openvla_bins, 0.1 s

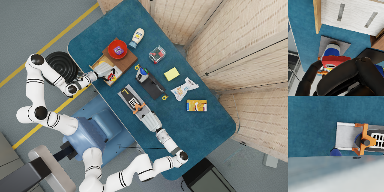R 37 147 1007, -15 13 98, -70 -71 -1, 21, tips -30 85 132, -35 120 133, -30 80 72, -46 83 66, -64 89 60. L -233 -134 1105, 47 50 73, 57 -80 19, 50, tips 35 69 137, 39 133 135, 32 81 71, 49 85 65, 65 90 57. Camera 1235, -1 -4 -100

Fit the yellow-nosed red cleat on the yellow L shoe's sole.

128 128 128 128 128 128 0 128 128 128 128 128 128 128 128 128 128 128 128 128 128 128 132 132 128 128 130 130 0 128 128 128 128 128 128 128 128 128 128 128 128 128 128 128
